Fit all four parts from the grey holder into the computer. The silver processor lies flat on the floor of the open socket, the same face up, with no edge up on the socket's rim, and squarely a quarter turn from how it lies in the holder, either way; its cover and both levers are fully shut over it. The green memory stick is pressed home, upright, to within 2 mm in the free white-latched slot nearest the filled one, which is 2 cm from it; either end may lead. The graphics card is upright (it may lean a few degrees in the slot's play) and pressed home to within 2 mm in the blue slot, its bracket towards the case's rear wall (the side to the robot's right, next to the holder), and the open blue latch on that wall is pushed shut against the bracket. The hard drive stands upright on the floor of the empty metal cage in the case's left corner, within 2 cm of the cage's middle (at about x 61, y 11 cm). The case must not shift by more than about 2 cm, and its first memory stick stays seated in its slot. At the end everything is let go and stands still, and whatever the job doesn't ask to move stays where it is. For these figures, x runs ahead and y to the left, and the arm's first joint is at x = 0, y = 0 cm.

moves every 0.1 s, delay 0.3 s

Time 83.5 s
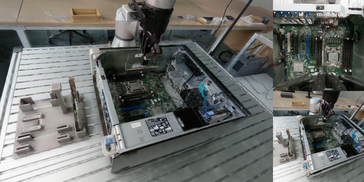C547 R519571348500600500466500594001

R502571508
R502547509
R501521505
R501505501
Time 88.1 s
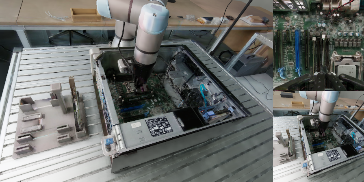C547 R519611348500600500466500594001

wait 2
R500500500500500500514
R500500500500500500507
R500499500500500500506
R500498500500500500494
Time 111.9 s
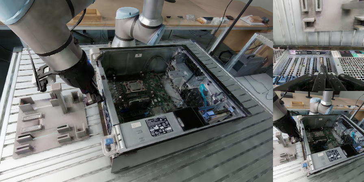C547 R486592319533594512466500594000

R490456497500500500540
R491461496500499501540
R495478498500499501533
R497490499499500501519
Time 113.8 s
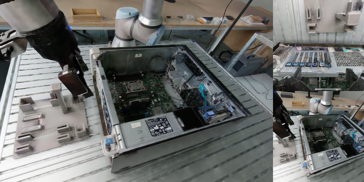C547 R480572316532594512466500594088

done
